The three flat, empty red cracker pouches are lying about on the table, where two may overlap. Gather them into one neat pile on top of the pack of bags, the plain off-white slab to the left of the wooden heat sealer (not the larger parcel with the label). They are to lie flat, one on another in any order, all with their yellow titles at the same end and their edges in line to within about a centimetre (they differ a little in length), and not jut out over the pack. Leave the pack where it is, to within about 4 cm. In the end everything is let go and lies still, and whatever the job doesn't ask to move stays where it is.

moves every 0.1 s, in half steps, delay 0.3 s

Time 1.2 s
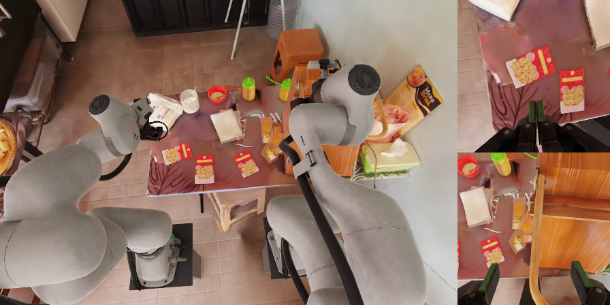C562 R566676389496587549600501508086e561635238 L424726387520595523597478506000e419610269

L547660569476508489500
L532636560483506492500
L524614549487506496500
L517586536493504495500
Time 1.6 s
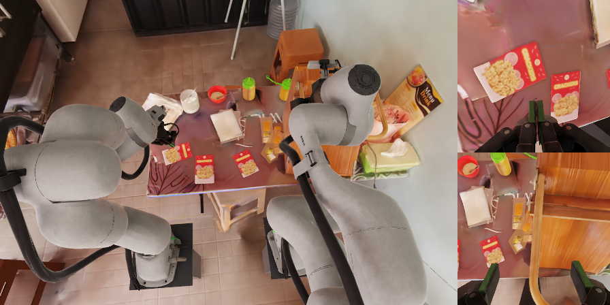C562 R566676389496587549600501508086e561635238 L434748393531595510595468507000e421608302

L513564525497504494500
L510536517
L508516513
L506502513
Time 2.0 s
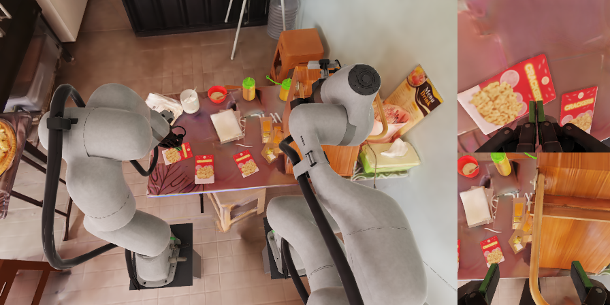C562 R566676389496587549600501508086e561635238 L437766398532595503594468508000e429614324

L505496511
L505496509
L505496505
L504498503
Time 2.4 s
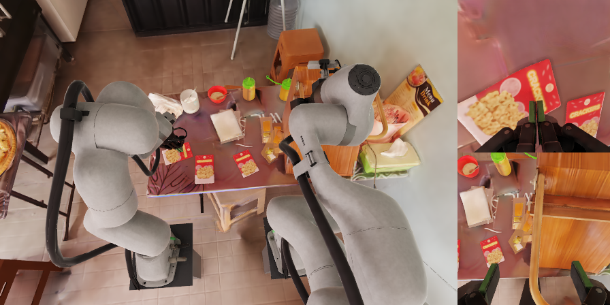C562 R566676389496587549600501508086e561635238 L437770399533595502594467507000e431617329

L504500501
hold
hold
hold
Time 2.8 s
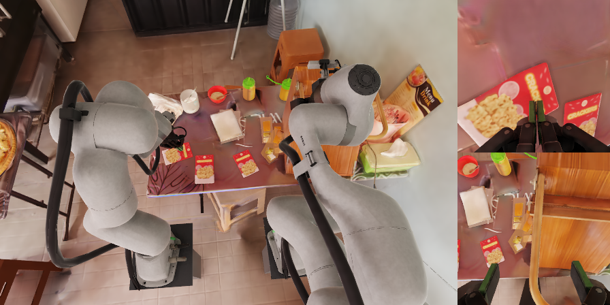C562 R566676389496587549600501508086e561635238 L438769400534594503594466507000e430617329

hold
L500506498
L500510500
L500516500
L498518500
L498520500
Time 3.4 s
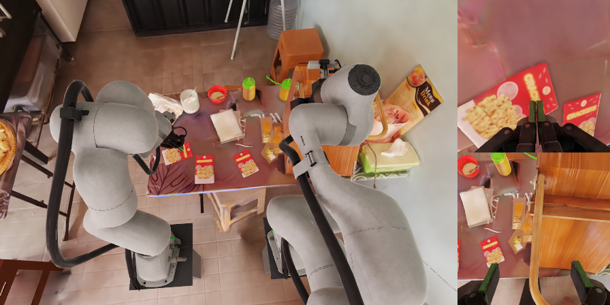C562 R566676389496587549600501508086e561635238 L438769400535594503594465507000e431617330

L496520502
L496520502
L495522505
L495522505
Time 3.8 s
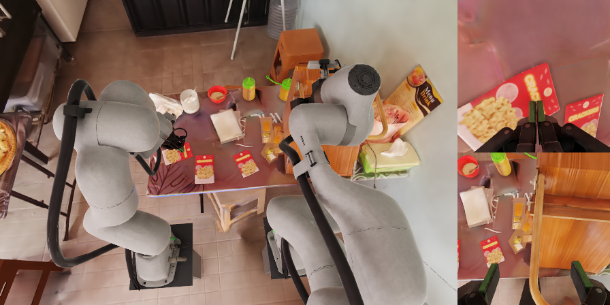C562 R566676389496587549600501508086e561635238 L438772400535593502593464507000e431618331

L495522505
L492522503
L500500500500500500500
L500500500
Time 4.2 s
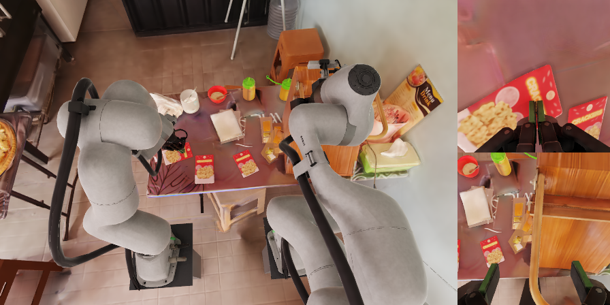C562 R566676389496587549600501508086e561635238 L439774400536593502593464507000e431620334

hold
hold
hold
hold
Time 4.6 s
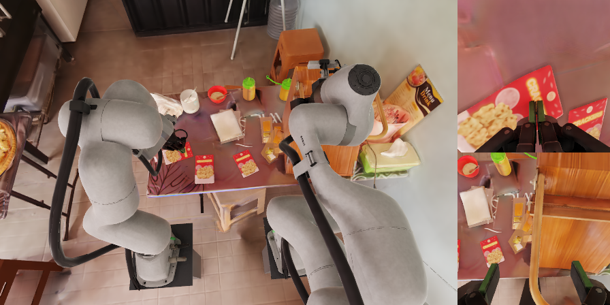C562 R566676389496587549600501508086e561635238 L439775400537593502593463507000e431620334

L498502498
L498508498
L498512498
L498516498
L498518498
L498520498
L493522493
L486524488
L475524477
L464524468
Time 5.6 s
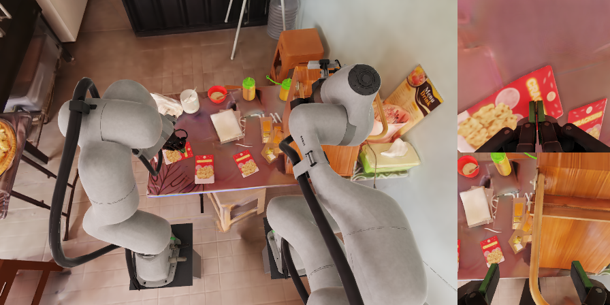C562 R566676389496587549600501508086e561635238 L439775400537593502593463507000e431620334

L447524452
L434522438
L421524419
L411526407
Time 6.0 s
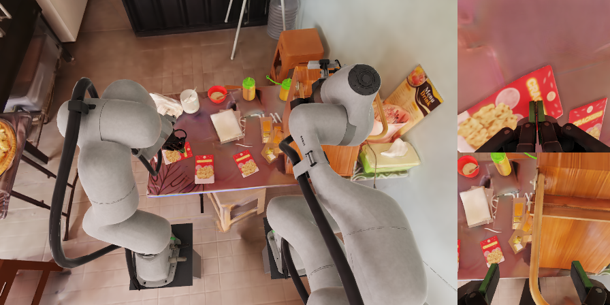C562 R566676389496587549600501508086e561635238 L438775400538592503592462507000e430620334

L408526399
L410520397e471488480
L416520398497502504500
L425520403497502504500
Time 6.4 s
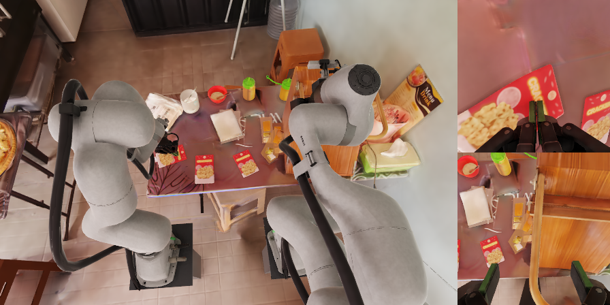C562 R566676389496587549600501508086e561635238 L430775396539592504592461507000e427619333

L441524415497504504500
L450522424495504505500
L457518431495504507500
L459516435495504507500
